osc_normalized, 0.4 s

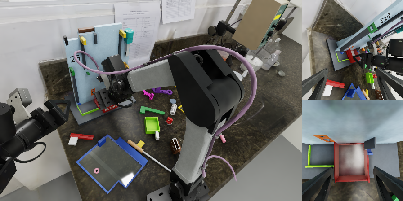R 407 -129 59, 50 9 -86, 19 -98 0, 73. L 327 53 151, 73 -59 -34, -21 -67 72, 90. Camera -34 6 597, 54 -41 -74, -41 -89 20

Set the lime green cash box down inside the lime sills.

[-0.137, -0.104, 0.074, -0.008, 0.113, -0.061, -0.63, 0.000, 0.000, 0.000, 0.000, 0.000, 0.000, -1.00]
